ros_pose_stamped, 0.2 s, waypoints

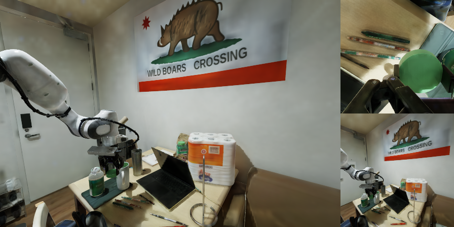R 541 80 187, -1 2 -100, -55 84 2, 60. Camera 233 -629 599, 74 66 -12, 66 -75 -2
pose: {position: {x: 0.5415, y: 0.0796, z: 0.1875}, orientation: {x: 0.287, y: -0.958, z: -0.012, w: 0.003}}
gripper: {position: 0.0596}

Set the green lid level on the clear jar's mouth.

pose: {position: {x: 0.5241, y: 0.1377, z: 0.2109}, orientation: {x: 0.169, y: -0.986, z: -0.002, w: 0.003}}
gripper: {position: 0.0196}
